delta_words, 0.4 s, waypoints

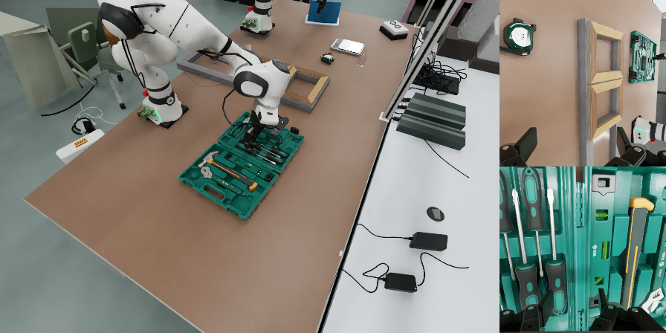R -9 759 684, -31 94 -15, -48 -29 -83, 56. L 400 607 1625, -39 60 -70, -29 -80 -52, 90. Camera 869, -1 80 60, 100 1 0

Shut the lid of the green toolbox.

R right 91 up 3 away 137 tipnear 22 ccw 3 tipleft 4 close 1 L right 0
